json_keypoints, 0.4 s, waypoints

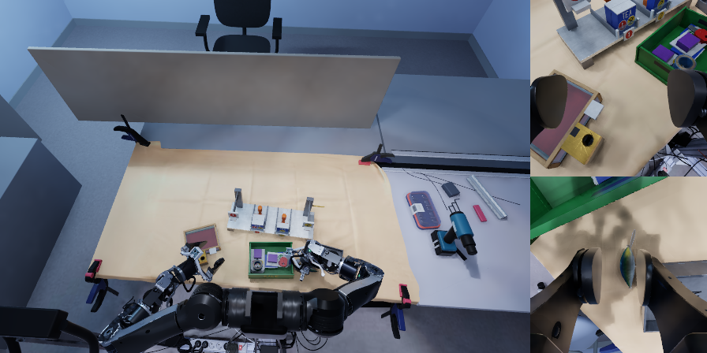R 236 -153 29, 1 4 -100, 94 -34 0, 29. L 233 206 163, 71 -63 -34, -66 -75 -1, 89. Camera -143 1 1255, 55 2 -83, 5 -100 1
{"right": {"points": [234.0, -157.7, 148.8, 212.7, -144.7, 28.8, 258.7, -161.6, 28.9]}, "left": {"points": [147.9, 280.7, 203.0, 196.2, 164.8, 162.5, 268.9, 246.6, 163.1]}}

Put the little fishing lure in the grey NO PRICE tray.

{"right": {"points": [227.2, -166.1, 132.6, 205.9, -152.7, 12.7, 252.6, -169.6, 12.8]}, "left": {"points": [148.3, 281.1, 203.0, 196.2, 165.1, 162.4, 269.3, 246.5, 163.4]}}
